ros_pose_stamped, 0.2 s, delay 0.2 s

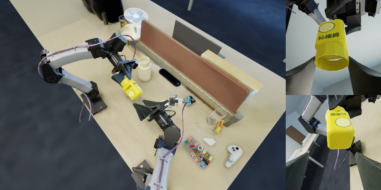R 145 -37 314, 1 97 25, 69 18 -70, 86. L 153 90 335, 3 -95 -31, 55 -24 80, 58. Camera -23 -273 877, 30 41 -86, 79 -61 -1
right_pose: {position: {x: 0.1453, y: -0.0373, z: 0.3137}, orientation: {x: -0.570, y: -0.226, z: -0.296, w: 0.733}}
right_gripper: {position: 0.0865}
left_pose: {position: {x: 0.1533, y: 0.0895, z: 0.3350}, orientation: {x: 0.773, y: 0.241, z: -0.159, w: 0.565}}
left_gripper: {position: 0.0581}

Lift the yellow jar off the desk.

right_pose: {position: {x: 0.1452, y: -0.0373, z: 0.3138}, orientation: {x: -0.570, y: -0.226, z: -0.296, w: 0.733}}
right_gripper: {position: 0.0870}
left_pose: {position: {x: 0.1427, y: 0.0910, z: 0.3490}, orientation: {x: 0.765, y: 0.224, z: -0.169, w: 0.580}}
left_gripper: {position: 0.0166}
